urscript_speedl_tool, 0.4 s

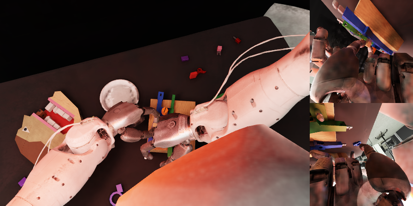R 5 699 104, -26 87 -43, 84 -1 -54, 26, tips -52 -75 197, -49 -109 197, -28 -77 96, -8 -81 89, 9 -88 81. L 3 725 212, 71 70 -4, 14 -9 99, 10, tips -49 83 191, -48 103 192, -29 79 95, -10 81 92, 9 87 82. Camera 801, 0 93 37, 100 0 0

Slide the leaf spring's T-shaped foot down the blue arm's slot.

speedl(in_tool([0.000, 0.000, 0.000, 0.00, 0.00, 0.00]), a=5) # right
rq_move(176) # right
set_thumb([0.000, 0.000, 0.000]) # right
set_index([0.000, 0.000, 0.000]) # right
set_middle([0.000, 0.000, 0.000]) # right
set_ring([0.000, 0.000, 0.000]) # right
set_little([0.000, 0.000, 0.000]) # right
speedl(in_tool([0.011, -0.003, 0.012, 0.00, 0.00, 0.00]), a=5) # left
rq_move(255) # left
set_thumb([0.000, 0.000, 0.000]) # left
set_index([0.000, 0.000, 0.000]) # left
set_middle([0.000, 0.000, 0.000]) # left
set_ring([0.000, 0.000, 0.000]) # left
set_little([0.000, 0.000, 0.000]) # left
